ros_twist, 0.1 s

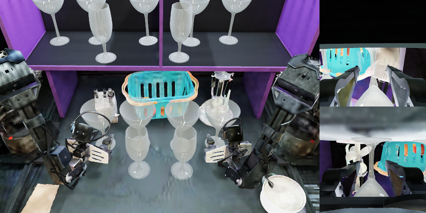R 4 -193 52, 96 20 -18, -21 98 -1, 48. L 1 195 51, 92 -35 -18, 36 93 1, 46. Camera -635 2 745, 75 0 -66, 1 -100 1

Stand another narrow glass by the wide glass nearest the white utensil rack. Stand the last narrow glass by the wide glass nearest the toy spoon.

right_twist: {linear: {x: 0.002, y: -0.004, z: -0.002}, angular: {x: 0.00, y: 0.00, z: 0.00}}
right_gripper: {position: 0.052}
left_twist: {linear: {x: -0.002, y: -0.008, z: -0.002}, angular: {x: 0.00, y: 0.00, z: 0.00}}
left_gripper: {position: 0.052}
